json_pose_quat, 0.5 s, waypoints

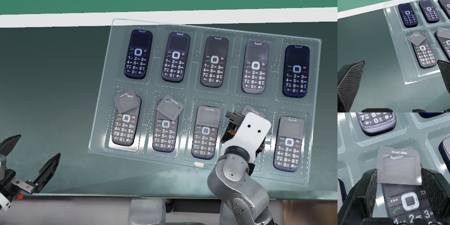R 234 -123 26, 67 -34 -66, -46 -89 0, 48. L 166 276 180, 74 -32 -59, -36 -93 4, 82. Camera 157 -12 703, 14 10 -99, 3 -100 -9
{"right": {"position": [0.234, -0.123, 0.026], "rotation": [0.098, 0.887, -0.213, 0.399], "gripper": 0.048}, "left": {"position": [0.166, 0.276, 0.180], "rotation": [0.102, 0.877, -0.155, 0.443], "gripper": 0.082}}

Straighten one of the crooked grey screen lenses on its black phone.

{"right": {"position": [0.234, -0.124, 0.031], "rotation": [0.097, 0.887, -0.213, 0.399], "gripper": 0.044}}
